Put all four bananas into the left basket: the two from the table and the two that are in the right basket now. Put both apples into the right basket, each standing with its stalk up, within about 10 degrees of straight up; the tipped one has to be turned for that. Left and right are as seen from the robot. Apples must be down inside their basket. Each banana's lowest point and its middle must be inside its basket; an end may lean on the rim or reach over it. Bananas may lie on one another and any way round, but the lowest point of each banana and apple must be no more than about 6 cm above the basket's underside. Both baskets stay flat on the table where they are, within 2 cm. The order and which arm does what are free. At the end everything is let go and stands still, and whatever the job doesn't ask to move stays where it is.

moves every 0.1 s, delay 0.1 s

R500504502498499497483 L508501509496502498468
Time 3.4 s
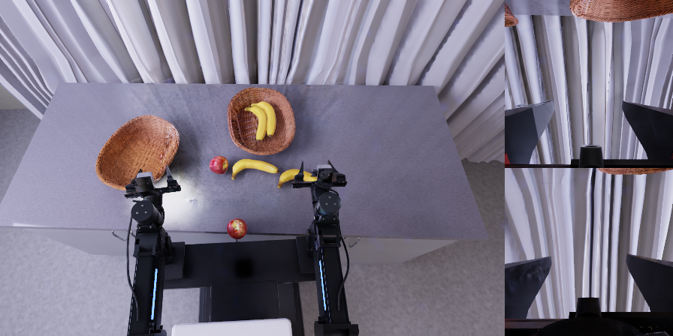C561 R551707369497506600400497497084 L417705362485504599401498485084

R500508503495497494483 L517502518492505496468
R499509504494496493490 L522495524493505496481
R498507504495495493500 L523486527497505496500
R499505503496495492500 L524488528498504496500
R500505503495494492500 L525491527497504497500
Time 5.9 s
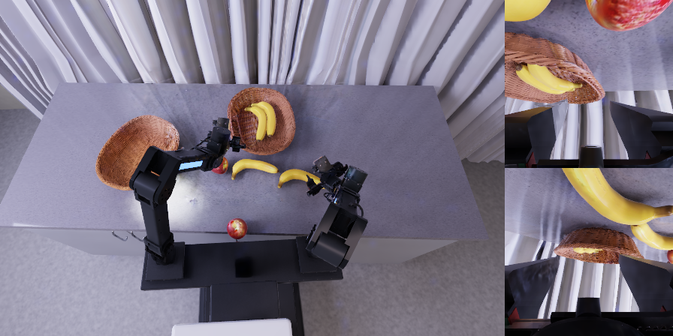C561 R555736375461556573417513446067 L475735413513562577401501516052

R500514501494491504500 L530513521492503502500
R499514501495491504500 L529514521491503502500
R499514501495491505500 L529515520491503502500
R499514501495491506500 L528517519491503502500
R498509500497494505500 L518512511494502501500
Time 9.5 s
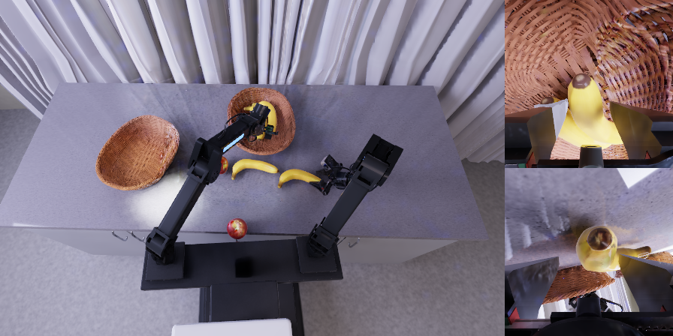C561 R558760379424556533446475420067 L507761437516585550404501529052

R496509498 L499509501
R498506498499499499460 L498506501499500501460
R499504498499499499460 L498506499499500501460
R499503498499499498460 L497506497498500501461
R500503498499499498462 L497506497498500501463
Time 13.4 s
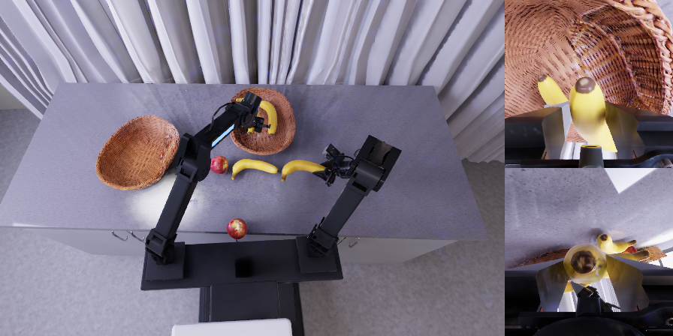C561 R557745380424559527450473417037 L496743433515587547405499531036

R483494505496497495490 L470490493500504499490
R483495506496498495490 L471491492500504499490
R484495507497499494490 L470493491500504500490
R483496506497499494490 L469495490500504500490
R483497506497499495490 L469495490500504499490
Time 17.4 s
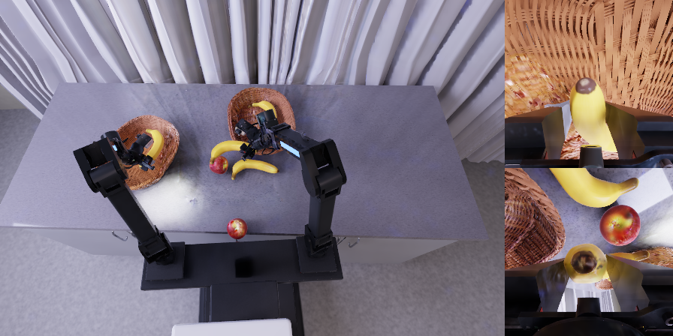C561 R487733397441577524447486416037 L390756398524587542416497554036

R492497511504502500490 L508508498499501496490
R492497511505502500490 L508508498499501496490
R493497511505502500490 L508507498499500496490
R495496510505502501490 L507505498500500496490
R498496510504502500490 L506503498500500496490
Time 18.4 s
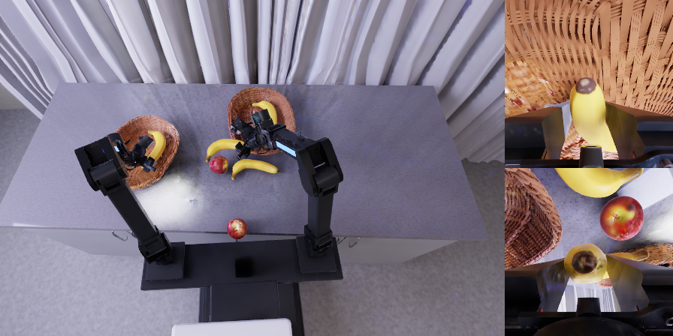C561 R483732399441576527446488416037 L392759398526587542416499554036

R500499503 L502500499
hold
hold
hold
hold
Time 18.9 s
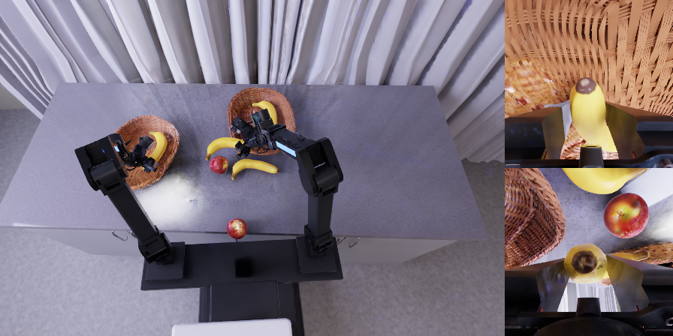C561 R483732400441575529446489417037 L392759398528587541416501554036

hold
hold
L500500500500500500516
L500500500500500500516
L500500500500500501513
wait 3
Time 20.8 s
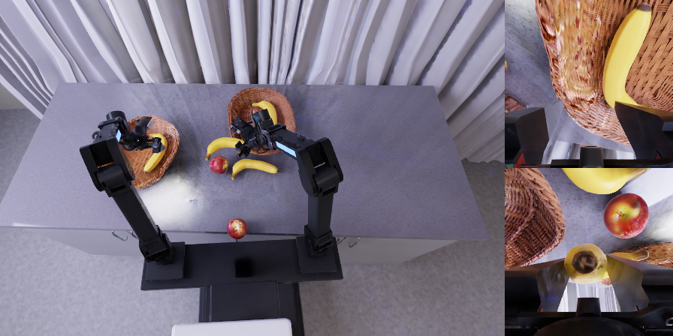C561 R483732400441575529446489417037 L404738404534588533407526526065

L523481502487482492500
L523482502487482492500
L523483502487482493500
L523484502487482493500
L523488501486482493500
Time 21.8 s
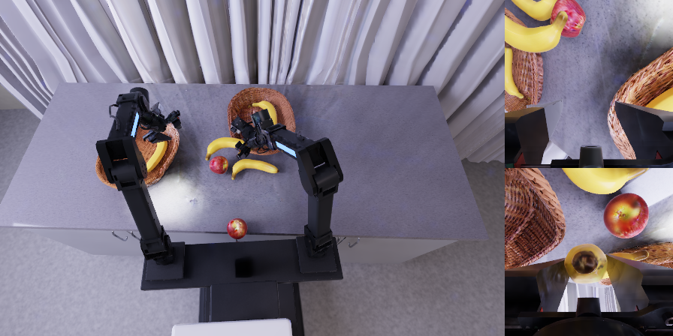C561 R483732400441575529446489417037 L427723408540590519418545464065

L524496499486482495500
L523497499486481496500
L524497499486481497500
L524498498486482497500
L523500497486482498500
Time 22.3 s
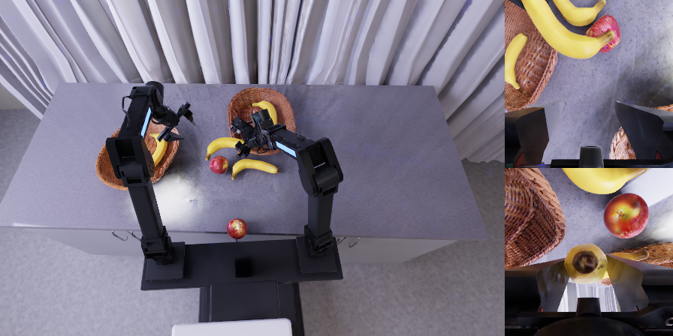C561 R483732400441575529446489417037 L439720409543589512435540436065

L523501497486481499500
L523503497486481500500
L523504497486481500500
L521506497486481501500
L521507496486481502500
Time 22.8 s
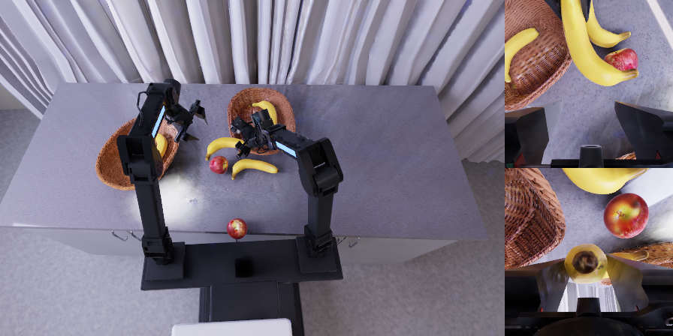C561 R483732400441575529446489417037 L452720408544590506457527414065

L520508496487482503500
L517508496489483503500
L512507497491486503500
L508508498494490503500
L506510499495492503500
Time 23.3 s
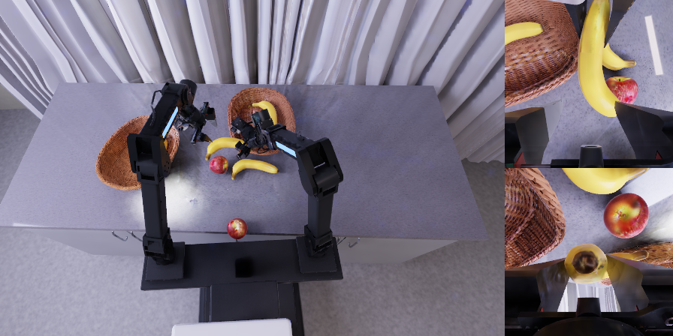C561 R483732400441575529446489417037 L462722407543590501478512403065

L504510499496494503500
L503510498496495503500
L502510498496495503500
L503509498496495502500
L503510498496495502500
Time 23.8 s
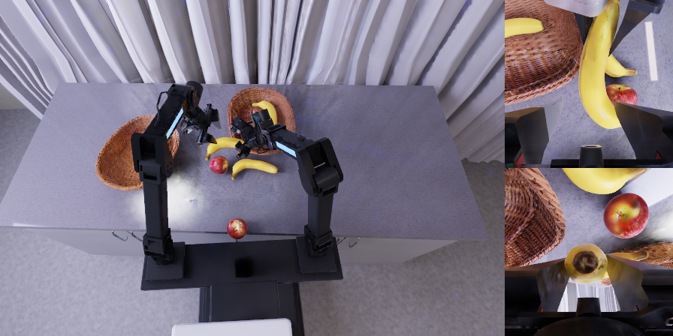C561 R483732400441575529446489417037 L466724406542591501486507401065

L501508499497497502500
L499506499498498502500
L497505499499499502500
L497504499
L497503499
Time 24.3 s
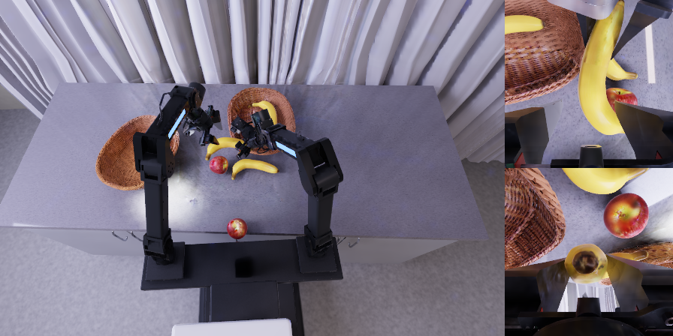C561 R483732400441575529446489417037 L467725406542591500488506401065

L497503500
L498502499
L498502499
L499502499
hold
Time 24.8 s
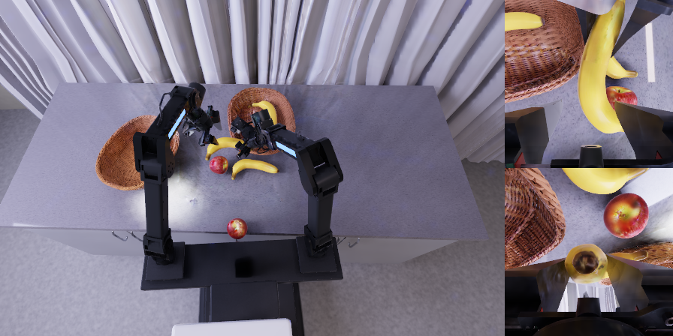C561 R483732400441575529446489417037 L466726406541591500489505401065

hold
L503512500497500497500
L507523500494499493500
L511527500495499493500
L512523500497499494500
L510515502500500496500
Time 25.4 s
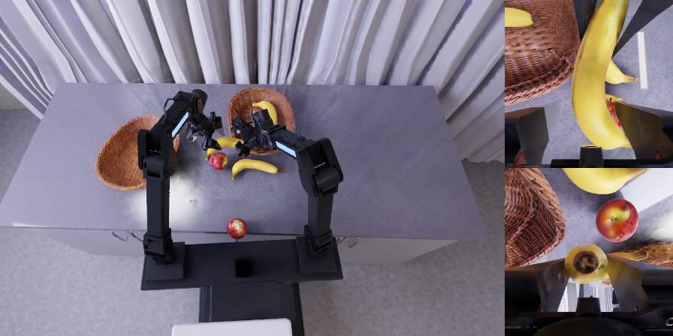C561 R483732400441575529446489417037 L469734405545589495490499401065

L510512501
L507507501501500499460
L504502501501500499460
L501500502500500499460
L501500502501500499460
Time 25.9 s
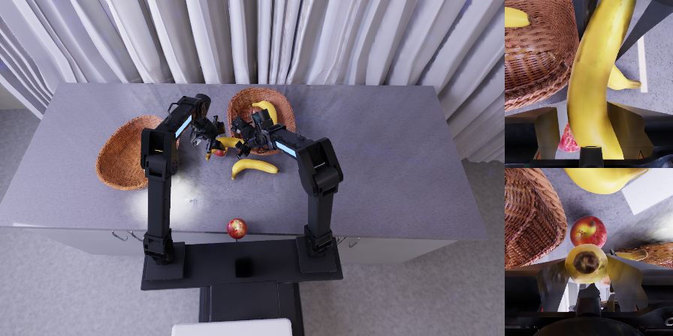C561 R484732401441575529445489417037 L471739405547588494490499400044

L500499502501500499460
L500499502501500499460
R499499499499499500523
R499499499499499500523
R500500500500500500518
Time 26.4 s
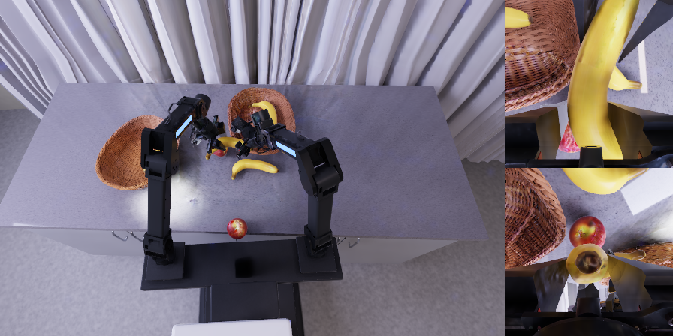C561 R483732400441575528446489417048 L471739405548588495490499400043

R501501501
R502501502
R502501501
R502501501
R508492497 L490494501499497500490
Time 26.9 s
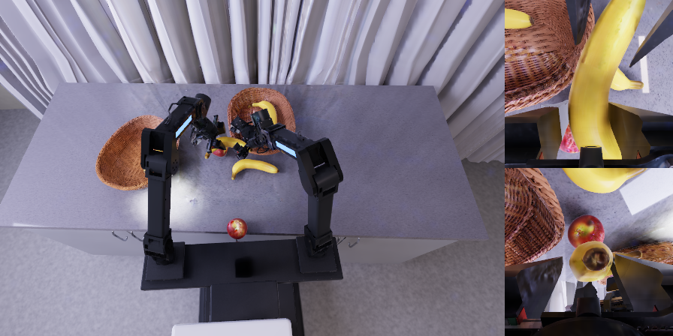C561 R483732400441575529446489417058 L472739406548588495490500401041

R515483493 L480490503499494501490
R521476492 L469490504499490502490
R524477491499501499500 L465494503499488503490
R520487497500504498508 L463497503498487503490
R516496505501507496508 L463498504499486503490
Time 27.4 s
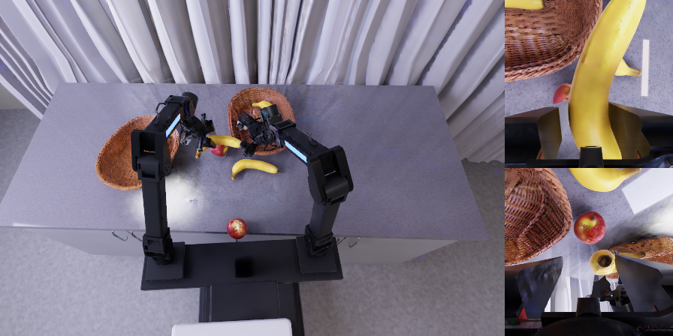C561 R491723398442575531444490418060 L460736406547588499502498400041

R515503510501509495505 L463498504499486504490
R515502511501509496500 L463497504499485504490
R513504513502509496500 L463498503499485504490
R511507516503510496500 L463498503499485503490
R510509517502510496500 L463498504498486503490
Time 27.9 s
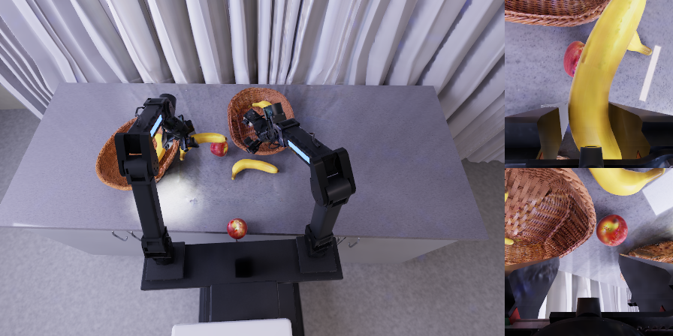C561 R497723403452578540433497426066 L442735406542590507526496403041

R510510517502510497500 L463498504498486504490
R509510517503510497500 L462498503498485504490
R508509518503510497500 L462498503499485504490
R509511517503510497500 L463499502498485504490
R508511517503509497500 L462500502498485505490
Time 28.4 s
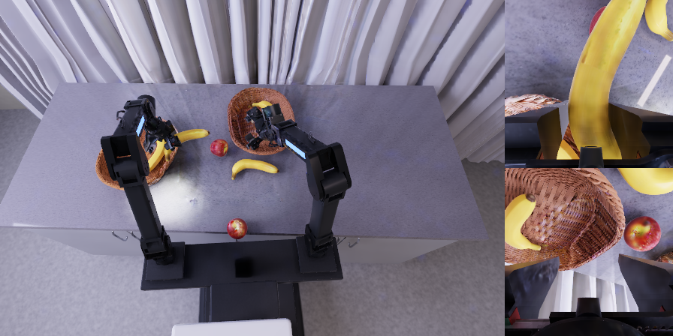C561 R501728411463579550422503437066 L424734407536592514548495412041

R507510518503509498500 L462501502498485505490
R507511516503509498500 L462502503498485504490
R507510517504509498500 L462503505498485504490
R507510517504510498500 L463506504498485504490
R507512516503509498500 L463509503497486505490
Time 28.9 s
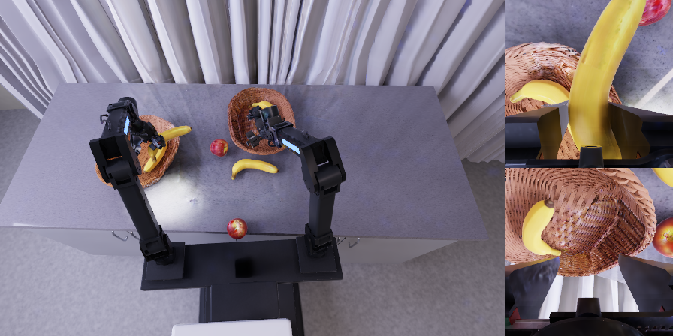C561 R505734418473578557415509449066 L406735407527595518567495426041

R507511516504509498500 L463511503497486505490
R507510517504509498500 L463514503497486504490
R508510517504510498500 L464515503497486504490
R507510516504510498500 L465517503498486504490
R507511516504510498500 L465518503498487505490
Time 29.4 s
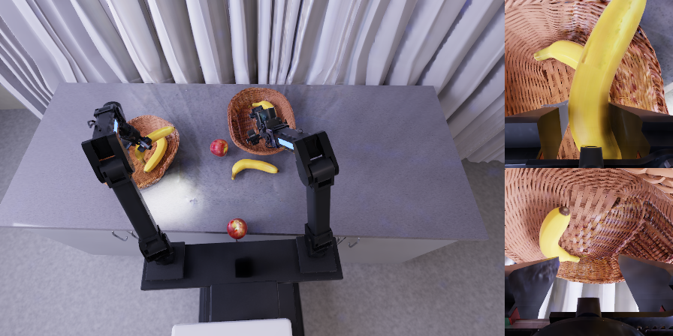C561 R508740425485576564409514462066 L389742407518597518582495443041

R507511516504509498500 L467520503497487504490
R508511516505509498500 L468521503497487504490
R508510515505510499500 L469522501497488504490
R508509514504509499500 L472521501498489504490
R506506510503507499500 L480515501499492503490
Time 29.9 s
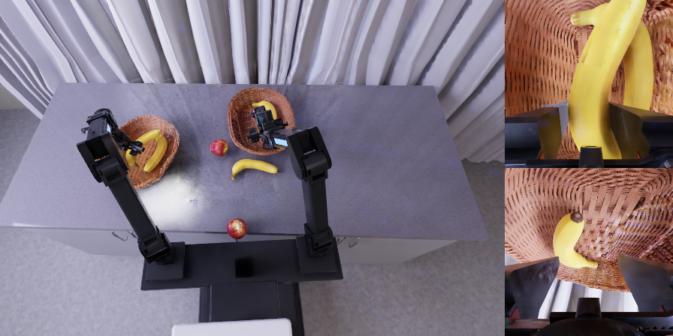C561 R511746431496572569405519476066 L375751407511598516591497459041

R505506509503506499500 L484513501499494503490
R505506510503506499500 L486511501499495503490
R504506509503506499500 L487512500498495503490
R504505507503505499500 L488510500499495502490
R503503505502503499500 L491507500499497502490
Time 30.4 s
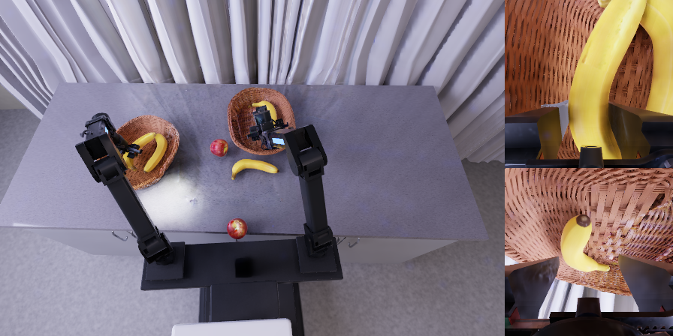C561 R513749435503570572403521484066 L369757406507599516594499467041

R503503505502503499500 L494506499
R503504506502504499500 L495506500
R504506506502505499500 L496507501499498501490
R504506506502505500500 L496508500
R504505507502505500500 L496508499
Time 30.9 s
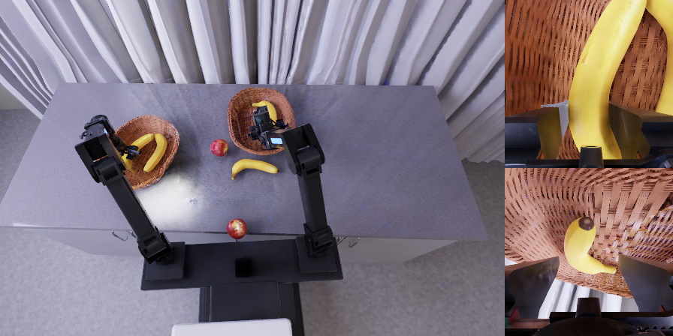C561 R514751437508568573403522490066 L367759406506599515595499469041

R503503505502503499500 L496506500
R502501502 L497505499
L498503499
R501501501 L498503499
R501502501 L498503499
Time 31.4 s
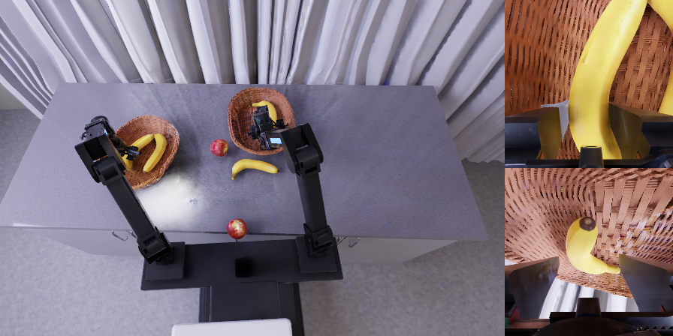C561 R515751438510566574403522493066 L366760406506599515595499470041

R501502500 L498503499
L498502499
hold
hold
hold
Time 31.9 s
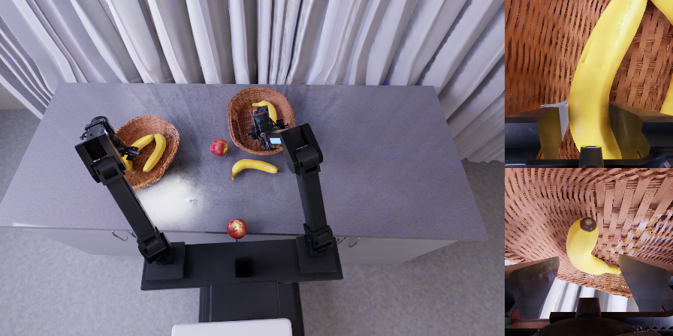C561 R515752438510566574403523493066 L366761406505599515595499470041

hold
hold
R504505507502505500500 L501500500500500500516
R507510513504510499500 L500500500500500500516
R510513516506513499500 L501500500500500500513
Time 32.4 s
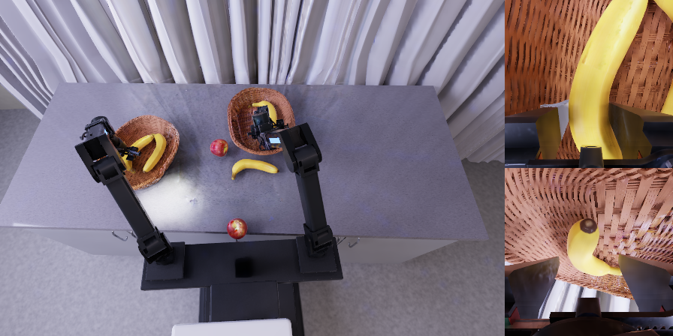C561 R516753440513565575403524497066 L366761406505599515596500471048

R511512517507515499500
R510510515506511500500
R508509510504508500500
R506507507503504500500 L501491499
R505506505 L500482498499500501500
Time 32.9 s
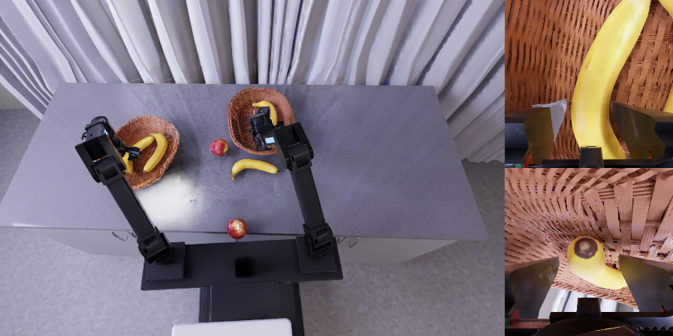C561 R519759446527559576404525514066 L366761406505599514596500471056

R503504503501501500460 L501473496
R503503500499500500460 L501468495498500501500
R503502500499500500460 L501468494
R502502500499500500464 L502469493500500500500
R502502500499500500466 L502469493
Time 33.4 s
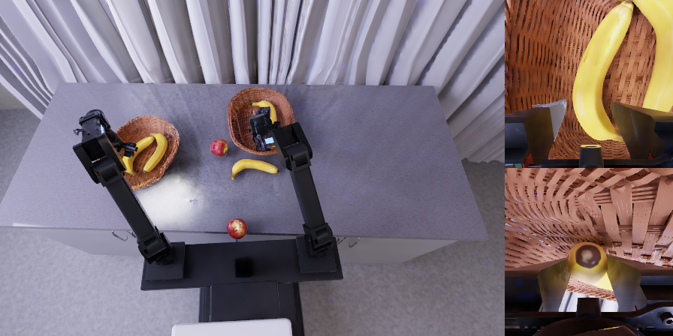C561 R519760447527557577404524516035 L366750404504599512596500471056

R502501500499500500466 L502469493503500499500
R499491497499500500466 L502480495
R497483494 L501491498
R497480494 L501499498
R495480496 L501499499
